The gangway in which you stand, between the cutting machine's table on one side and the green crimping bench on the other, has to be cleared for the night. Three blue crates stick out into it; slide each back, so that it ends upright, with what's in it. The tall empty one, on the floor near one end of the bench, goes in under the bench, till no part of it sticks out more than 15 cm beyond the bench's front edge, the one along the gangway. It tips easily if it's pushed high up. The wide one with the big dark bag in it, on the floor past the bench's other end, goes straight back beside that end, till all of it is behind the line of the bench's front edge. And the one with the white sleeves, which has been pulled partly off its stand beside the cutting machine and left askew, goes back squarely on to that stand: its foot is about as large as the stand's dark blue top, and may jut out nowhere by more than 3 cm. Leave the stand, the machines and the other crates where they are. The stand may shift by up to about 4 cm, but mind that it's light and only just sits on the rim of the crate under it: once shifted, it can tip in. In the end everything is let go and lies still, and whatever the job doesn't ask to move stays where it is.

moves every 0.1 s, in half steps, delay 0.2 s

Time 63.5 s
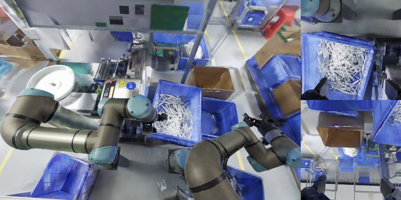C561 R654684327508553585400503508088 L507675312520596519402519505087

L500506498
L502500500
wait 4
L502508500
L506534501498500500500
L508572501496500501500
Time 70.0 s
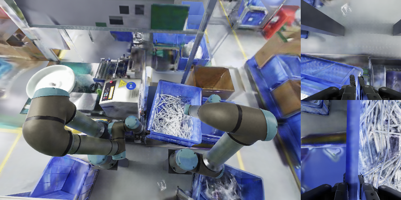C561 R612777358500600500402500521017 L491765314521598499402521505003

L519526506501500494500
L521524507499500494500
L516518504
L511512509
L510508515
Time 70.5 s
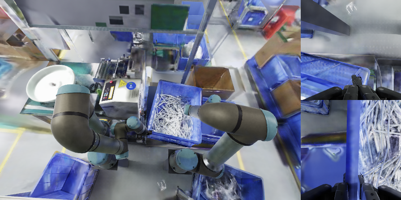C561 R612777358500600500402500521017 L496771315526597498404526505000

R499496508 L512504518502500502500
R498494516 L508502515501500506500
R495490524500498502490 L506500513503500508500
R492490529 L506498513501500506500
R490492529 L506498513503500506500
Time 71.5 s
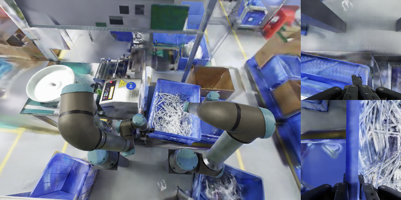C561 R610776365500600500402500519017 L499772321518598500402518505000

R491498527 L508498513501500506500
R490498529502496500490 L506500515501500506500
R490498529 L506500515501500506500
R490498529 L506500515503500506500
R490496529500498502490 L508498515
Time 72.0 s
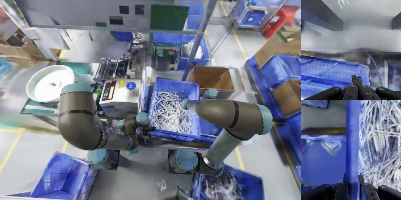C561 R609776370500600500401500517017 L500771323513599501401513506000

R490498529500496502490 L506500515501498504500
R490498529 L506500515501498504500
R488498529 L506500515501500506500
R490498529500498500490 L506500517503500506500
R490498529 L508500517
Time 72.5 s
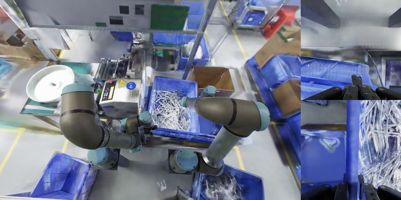C561 R607775376500600500401500515017 L502771327509600502401509505000

R491498527500496500490 L506500517501500504500
R491498527 L508500515501500504500
R488498529 L506500515
R490498529502496500490 L508500515501500504500
R488496529 L508498517
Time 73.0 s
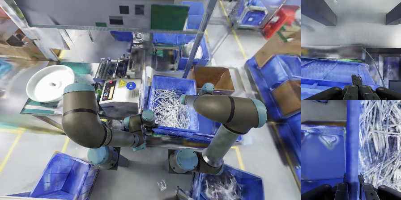C561 R605775382500600500401500513017 L503771330506600503400505506000

R490496529 L508498517501500504500
R488498529500498500490 L506500517
R491498527 L506500515504498502500
R490498529500496502490 L506500517
R490498529 L508500517504500502500
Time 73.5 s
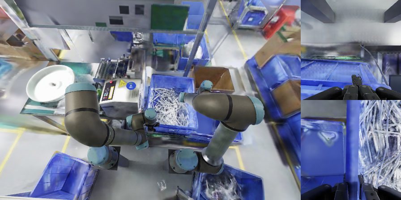C561 R603775388500600500401500511017 L505771333503600504400503506000

R488498529 L508500517
R489498527500498500490 L508500517
R492498519 L504500513
R494498517 L505500511502500502500
R492500515500498500490 L505500511
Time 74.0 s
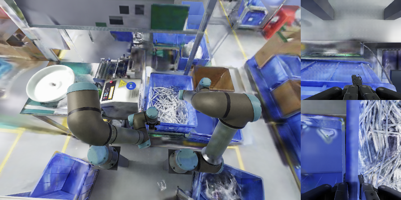C561 R602775393500600500400500509017 L506771336502600506400502506000

R492498519 L504498513
R490498519502496500490 L504500513
R490498517 L504498513
R490500517 L506500513
R490500515 L505498511
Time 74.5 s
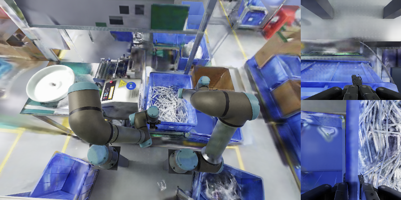C561 R601774396501600500400501507017 L507771339501600506400500506000

R492498515 L505500511
R492498513 L503498510
R492498513 L505500509502498500500
R493500511500498502490 L503500508
R492498513 L503500508
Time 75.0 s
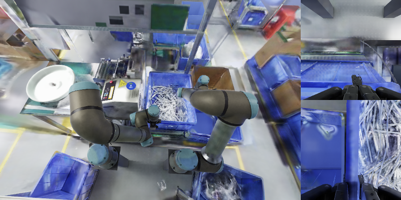C561 R600774398501600500400500507017 L508771340501600506400501506000

R493498511 L503498506
R493498509 L501500506
R493498509 L501500506
R493498509 L501500506
R493498509 L503500506
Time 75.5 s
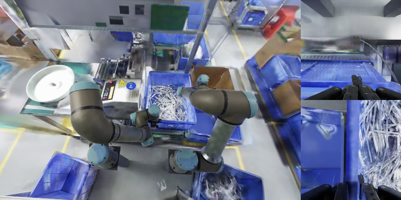C561 R600774400500600500400500506017 L508771341501600507400500505000

R493500509 L503500506
R493500509 L503500506
R493500509 L503498506
R493498509500498502490 L501500506
R493498511 L501500506
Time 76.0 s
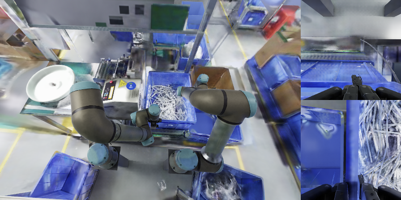C561 R600774401500600500400500506017 L509771342501600507400500505000

R493498511 L501500506
R493498509 L503500506
R493498507 L501500504
R495498505
R496498503
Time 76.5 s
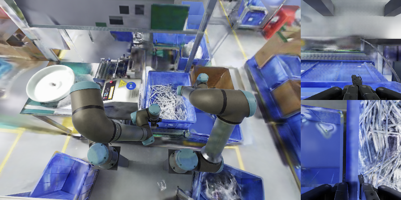C561 R599774402500600500400500506016 L509771343501600507400500505000

R496498503
R496498503
R496498503
R496498503
R496498503
R496498503502498500540 L500498502502500500540
R496496503502498500540 L500496502502500500540
R496494503502498500540 L500496502502500500540
R496494501500500500540 L500496498500500500540
R498486502500500500540 L501482494500500500540
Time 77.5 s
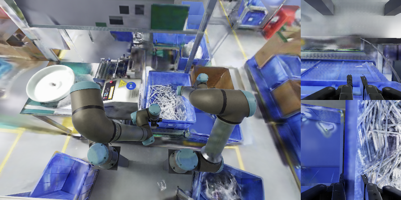C561 R599774402500600500400500505040 L509770343501600508400500505028

R498478502500500500535 L503470490500500500540
R500464502500500500522 L504444486500500500534
R500458500500500500510 L504430484500500500522
R500462500 L504434486500500500508
R500474500 L503454492
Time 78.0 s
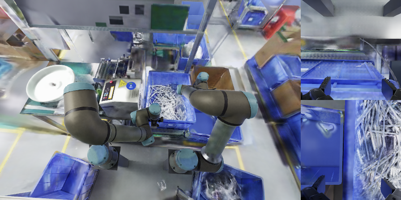C561 R598769402500600500400500505088 L509762341500600507400500505087

R502484500 L502468496
R502484500 L502466496
R502482498 L502466496
R502482498 L502466496498498500500
R502482498 L502466496
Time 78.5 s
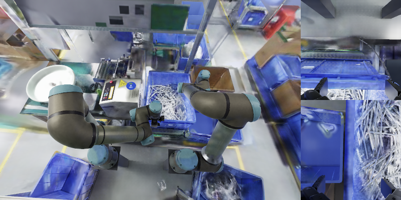C561 R599764402500600500400500505088 L510754340500600507400500505087

R502484500 L503466494
R505464493498504498500 L502430496
R510444485499510496500 L504394497498496500500
R519428474495522489500 L504366497
R522430466492530483500 L502368496496494500500
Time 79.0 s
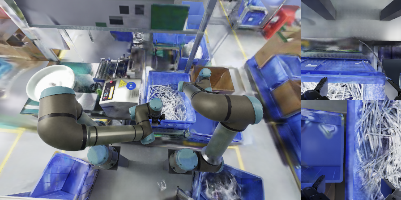C561 R599757401501600499400501507088 L510740339500600506400500504087

R527432459488536480500 L502368498
R530432455488536480500 L504368499496494500500
R532432454490536481500 L502368498
R530432453490536481500 L502368496496494500500
R530432453490536481500 L502368498
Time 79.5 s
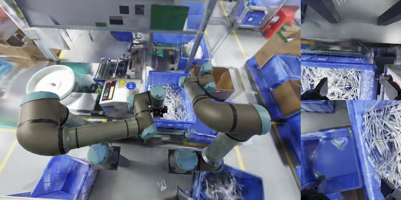C561 R606742391514598489407516532088 L511710338500600504400500500087

R530432453488536480500 L502368498496494500500
R532432454488534480500 L496370503
R530434453490534481500 L491370507496494501500
R530434453490536481500 L477376519498490500500
R530434453490536481500 L468378530498484500500
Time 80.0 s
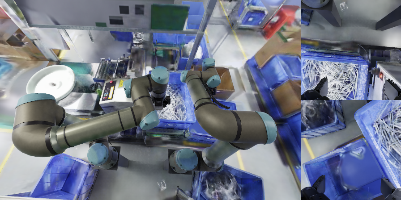C561 R612728382523595477421532552088 L511683339500600502400500497087

R532432454488536480500 L452390545500478500500
R532432452490536481500 L443394551500476500500
R532432452490536481500 L436402559500476500500
R530432451490536481500 L436402559500476500500
R522450466492526487500 L454430545500482500500
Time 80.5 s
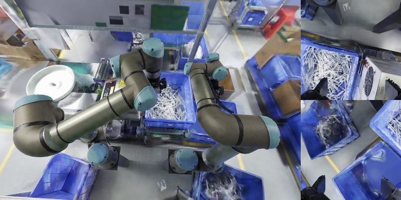C561 R619713371528588462444548568088 L501657347500600501402500483087

R515470480495516491500 L471458527500488500500
R507486489497510496500 L484478514
R507486489497510494500 L484476514500494500500
R507484489497510496500 L484476516
R509484489497508496500 L484476516500492500500
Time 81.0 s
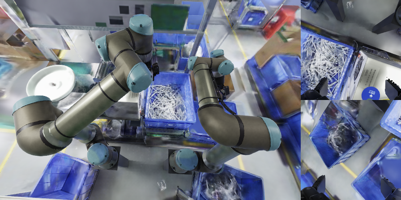C561 R623703364529583452462556574088 L492643355500600501404500472087

R510484487497508496500 L484476516500494500500
R507486489497508496500 L486478514500494500500
R505492493499506496500 L491486509
R513472479495516491500 L473458525498490500500
R522452464492526485500 L452428545498482500500
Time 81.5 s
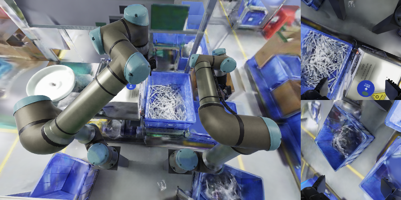C561 R625700362529581449468558575088 L489638358500600501405500468087

R520458470493524489500 L459438539500484500500
R510484487497510496500 L484476516500494500500
hold
hold
hold
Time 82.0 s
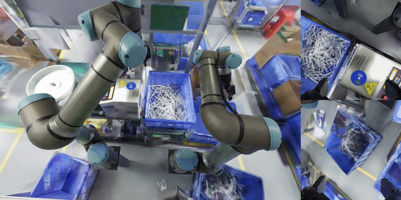C561 R627694357527577442481563576088 L483629364500600501408500460087

hold
L493502505500498502500
L478508515500494502500
L450516532500490504500
L420526547500484504500
L390534557499480506500
L361542562499474506500
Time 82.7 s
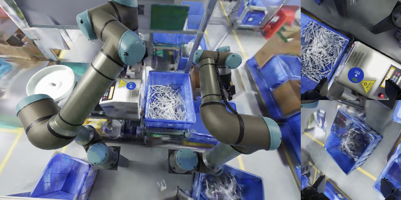C561 R627694357527577442481563575088 L477631368498600500410499457087

L335548560499470508500
L310554553497466508500
L288560538495464509500
L270564518493462509500
L257568492493460509500
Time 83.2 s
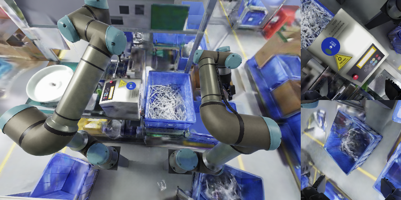C561 R627694357527577442481563575088 L443641381493600498422493438087

L252570466491460507500
L252572437491458507500
L261572410489458505500
L274572384489458505500
L291572362488460503500
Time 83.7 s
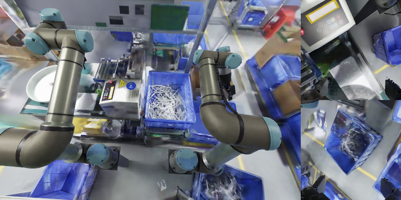C561 R627694357527577442481563575088 L388657375489599488446484417087

L313570346490462503500
L339566335490462501500
L367560333490464499500
L393556336490468497500
L418550347492472497500
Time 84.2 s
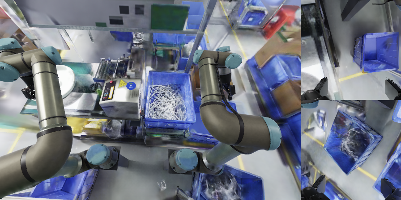C561 R627694357527577442481563575088 L341674339494597475477475406087

L438542363492476497500
L457534388494480497500
L472526416496486498500
L486518448498492500500
L495506477
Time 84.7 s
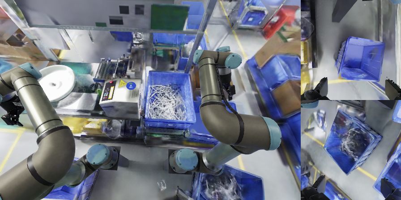C561 R628694357527577442481563575088 L328683312500595470493470405087

L499500494
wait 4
L496508503500498500500
L482532516500490498500
L462568532500480498500
L444610546500470496500
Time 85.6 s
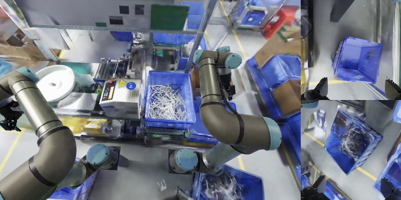C561 R628694357527577442481563575088 L326685307501595469496470405087

L429650552500460496500
L421688551501452494500
L420720541501446494500
L428748527499442494500
L440770511497438494500
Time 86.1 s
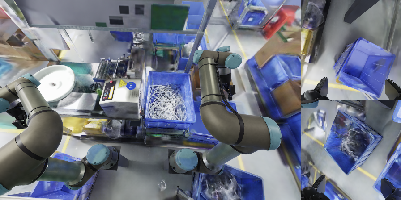C561 R628694357527577442481563575088 L312715318512595472522470407087

L459786493495434491500
L481792473495434491500
L503788458493436491500
L527774445493438491500
L546752439493442491500
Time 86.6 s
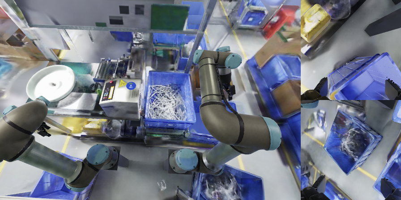C561 R628694357527577442481563575088 L301784317531593481565465433087

L560724435493446491500
L566690440493454491500
L565654448493462491500
L555612460495472493500
L537568474497482496500
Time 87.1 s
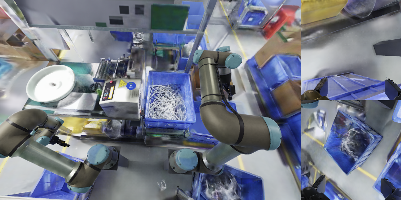C561 R628694357527577442481563575088 L311829304542590491583458463087

L518530488498492498500
L506508497
hold
hold
hold
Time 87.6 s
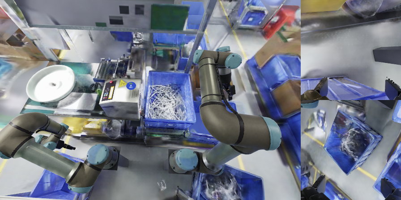C561 R628694357527577442481563575088 L317841300545589493585455472087

L499514496498500500500
L485552490490504501500
L470606480478510501500
L463654469466518502500
L465684457459522503500
L472696448459524505500
L483692443461522505500
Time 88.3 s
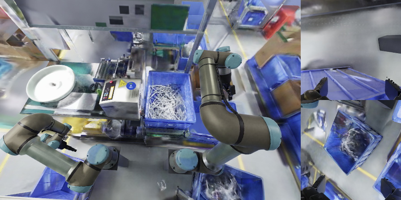C561 R628694357527577442481563575088 L312861296543587477583452473087

L495672443463522504500
L502634450471518505500
L504586466481512504500
L502538484492506501500
L500510498
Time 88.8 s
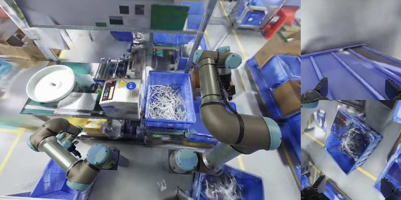C561 R628694357527577442481563575088 L310900283533577446581447474087

hold
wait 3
L497500494
L496502487
L494504481
L496506481502502502500
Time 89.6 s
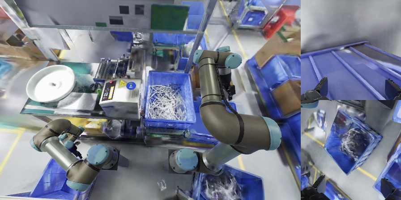C561 R628694357527577442481563575088 L309901282533577445580447474087

L491506477502498502500
L485504472500496500500
L479500471498492500500
L481500472498494500500
L474500463500490500500
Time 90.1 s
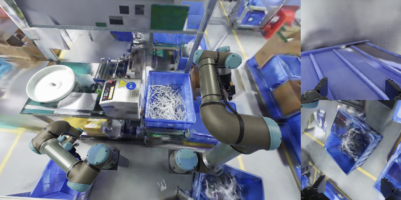C561 R628694357527577442481563575088 L308903278533577446581447474087

L467500456500488500500
L475500457500490500500
L462500445500488500500
L486500470498494498500
L484500470498494500500
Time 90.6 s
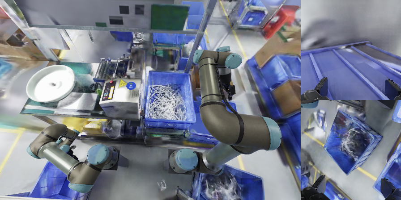C561 R628694357527577442481563575088 L303902272536578448583448479087

L486500468498494500500
L488502468500494500500
L488502468500494500500
L488500466500494500500
L488500466498494500500
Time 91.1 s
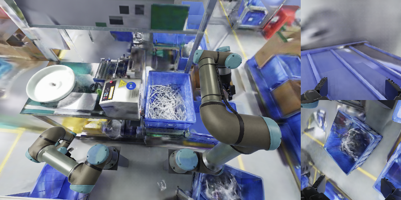C561 R628694357527577442481563575088 L299903266539577450583447483088

L488500466500494500500
L488502466500494500500
L490500467500494500500
L488500468
L492500467498494498500
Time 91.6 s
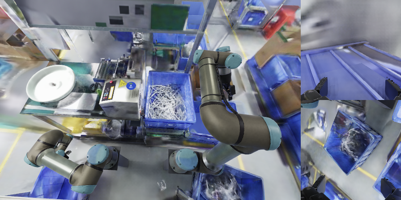C561 R628694357527577442481563575088 L297903260540577451584448486088

L490500467
L492500465500494500500
L494502465
L492502465500496500500
L492500465498496500500
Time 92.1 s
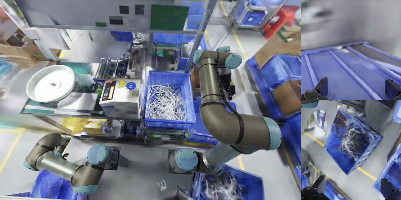C561 R628694357527577442481563575088 L294903254543577453584447490088

L492500463498494500500
L496502463
L496502465
L498502466500498498500
L496500465
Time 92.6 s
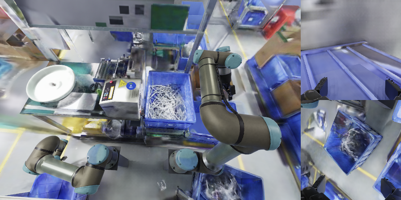C561 R628694357527577442481563575088 L292903247544577454585447493088

L498500464
L500500464
L500500464
L500500464
L500500464
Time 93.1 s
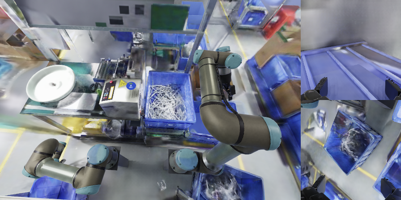C561 R628694357527577442481563575088 L292903240545577455584447493088

L500500464
L501502478
L501502488
L503490504
L504478515
